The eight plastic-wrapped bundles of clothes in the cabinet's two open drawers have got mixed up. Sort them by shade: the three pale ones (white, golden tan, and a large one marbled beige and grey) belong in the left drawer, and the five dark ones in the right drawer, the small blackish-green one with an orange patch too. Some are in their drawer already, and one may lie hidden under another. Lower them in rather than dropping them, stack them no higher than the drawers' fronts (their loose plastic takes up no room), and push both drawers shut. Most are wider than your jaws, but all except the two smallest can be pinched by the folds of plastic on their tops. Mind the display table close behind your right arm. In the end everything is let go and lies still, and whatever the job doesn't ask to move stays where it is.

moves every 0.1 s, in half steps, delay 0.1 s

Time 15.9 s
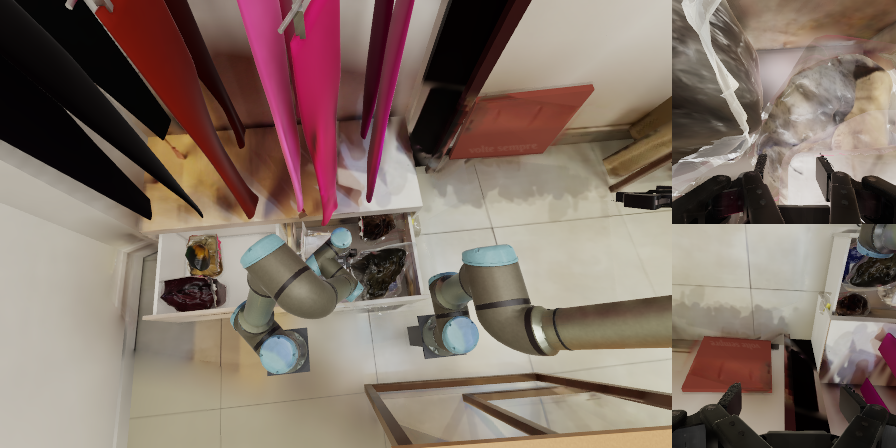C572 R665670323495588548401502486087 L501867330500600500400500497047

L385576474
L425546479500504500500
L465520489
L491504496
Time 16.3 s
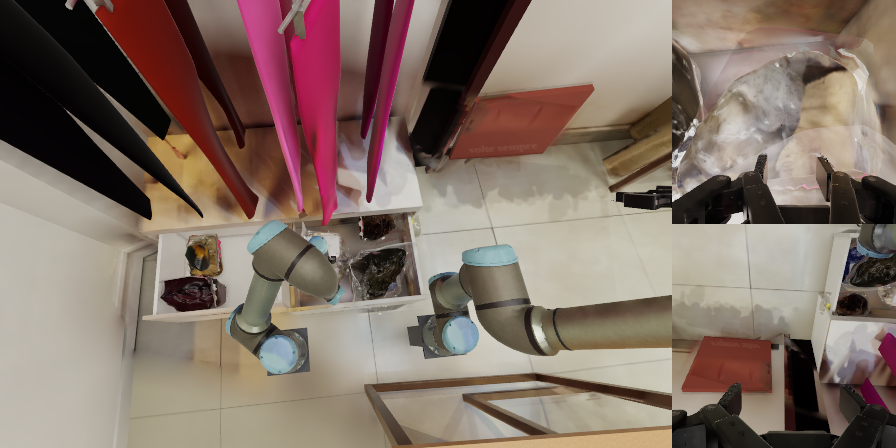C572 R665670323495588548401502486087 L483880326500600500400500501047

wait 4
L502502502
L502502500
L502504500
L504504501
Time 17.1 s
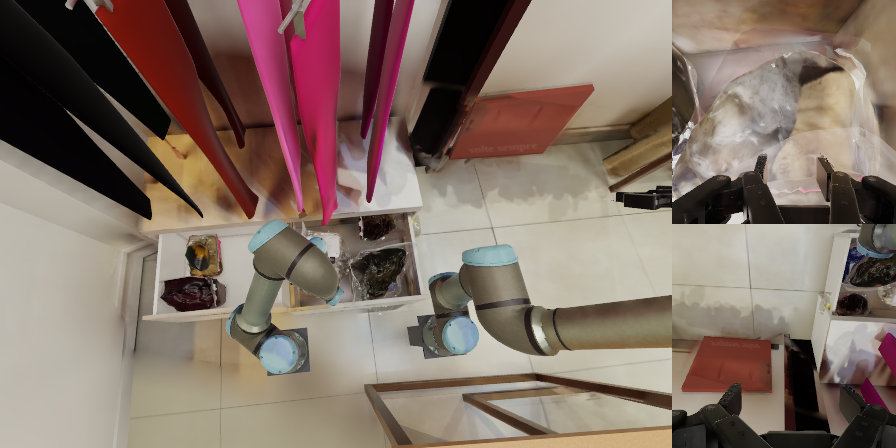C572 R665670323495588548401502486087 L482880326500600500400500501047

L504506499
L506506501
L504506501
L504504501
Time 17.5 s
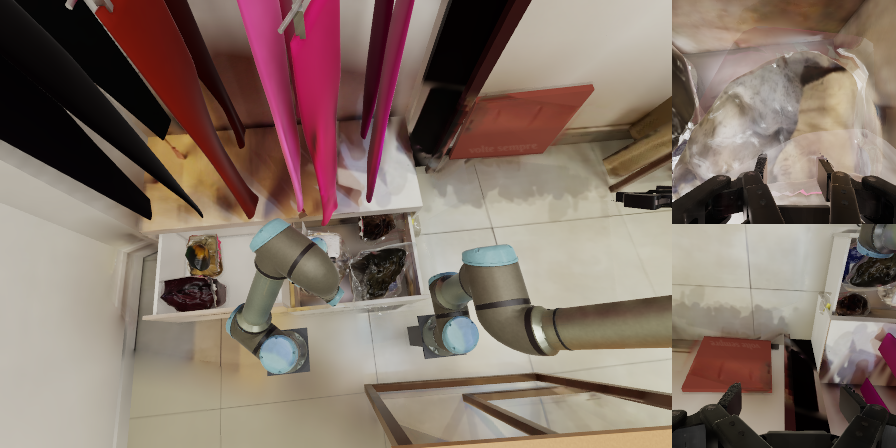C572 R665670323495588548401502486087 L483881326500600500400500501047

L504504499
L506504499
L504506501
L502506500
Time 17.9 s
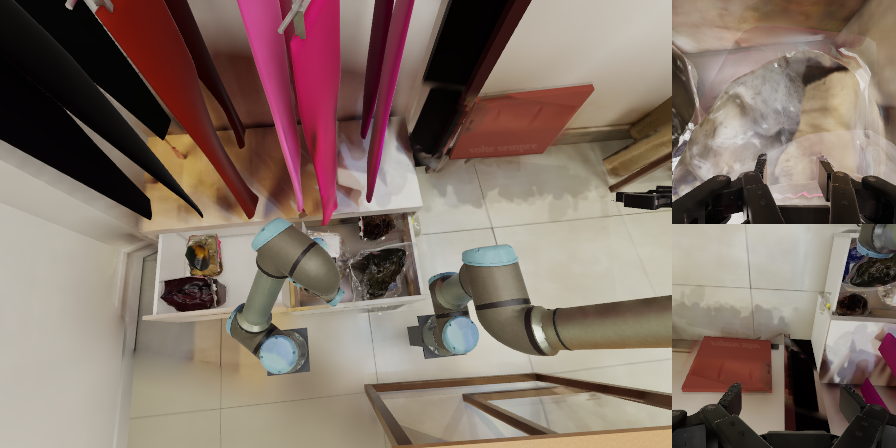C572 R665670323495588548401502486087 L483882326500600500400500501047

L502506502
L502506500
L502506502
L502506500
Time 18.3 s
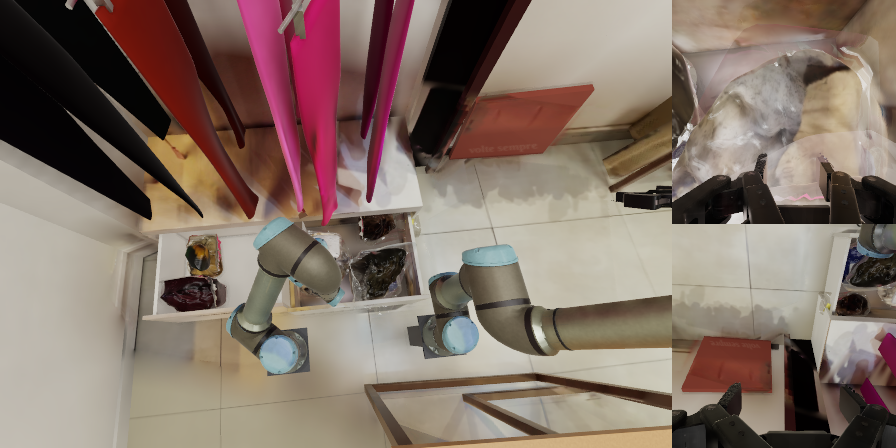C572 R665670323495588548401502486087 L483883326500600500400500501047

L502504500
L500504500
L500506500
L500506500
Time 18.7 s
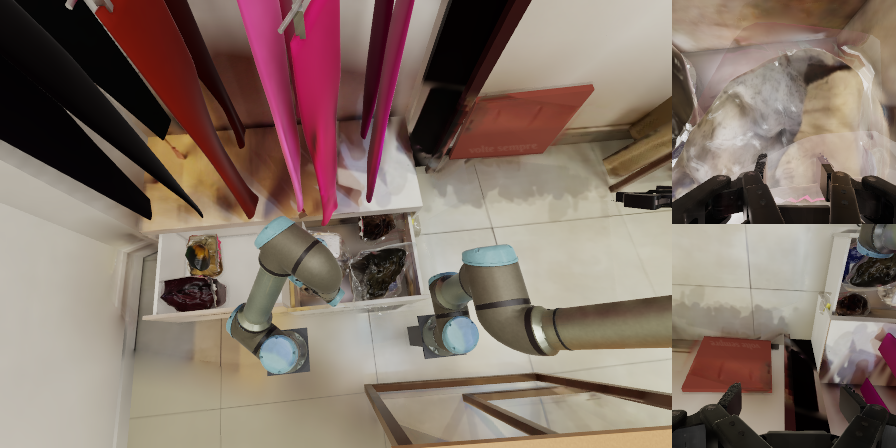C572 R665670323495588548401502486087 L483884326500600500400500501047

L502506500
L502506502
L502506502
L502506502
